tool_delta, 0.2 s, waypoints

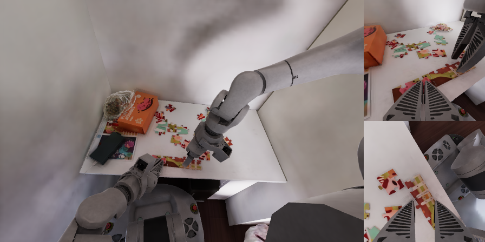R 116 589 264, -15 99 0, -54 -8 -84, 48. L -5 607 253, 38 64 67, 87 0 -49, 5. Base. Head -14 52. Camera 625, 12 77 62, 99 -15 0

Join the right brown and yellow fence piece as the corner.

R492481499503496534499 L500500500500500500501 B500500500 E500499
